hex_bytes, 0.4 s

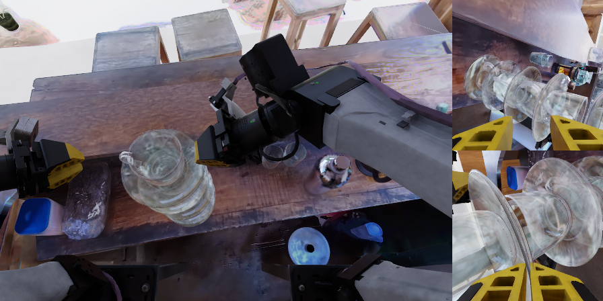R -40 388 156, -80 58 -18, 58 81 5, 2. L -280 426 161, 72 58 39, 49 -81 31, 28. Camera 708, 1 92 40, 100 -1 0

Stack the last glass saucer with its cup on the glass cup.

7FB8077F7800800800FFF800800800800800800B3D
